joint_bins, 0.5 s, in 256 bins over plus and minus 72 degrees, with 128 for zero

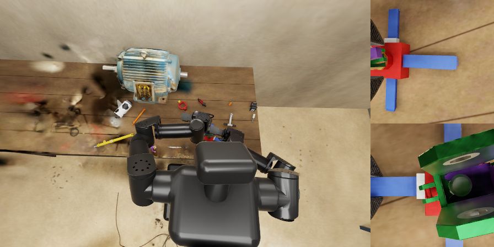R joints -16 -34 62 -112 43 77 68, 279 -167 26, 0 -1 -100, 96 -27 0, 24. L joints -48 22 -83 -111 157 -69 71, 321 -25 122, -6 -22 -97, 97 -25 0, 39. Camera 50 92 1179, 29 2 -96, 8 -100 0

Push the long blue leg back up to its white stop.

128 128 128 128 128 128 128 0 123 131 128 119 127 122 135 97
